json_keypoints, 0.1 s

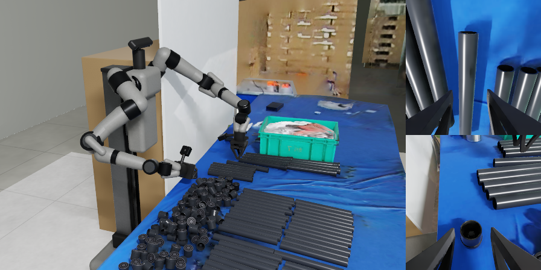R 306 -122 51, 16 92 -37, 98 -17 0, 41. L 473 97 60, 1 3 -100, 5 100 3, 39. Camera 928 -1648 826, -33 88 -34, 94 35 0
{"right": {"points": [286.2, -231.5, 95.1, 275.7, -116.3, 51.1, 335.4, -126.9, 50.9]}, "left": {"points": [471.9, 93.4, 179.8, 474.4, 126.2, 60.7, 471.3, 67.0, 59.1]}}

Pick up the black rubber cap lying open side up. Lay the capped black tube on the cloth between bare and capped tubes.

{"right": {"points": [288.2, -229.5, 93.3, 276.3, -115.0, 47.8, 335.8, -124.5, 48.2]}, "left": {"points": [471.9, 92.9, 173.2, 474.7, 123.3, 53.4, 469.5, 64.4, 52.9]}}
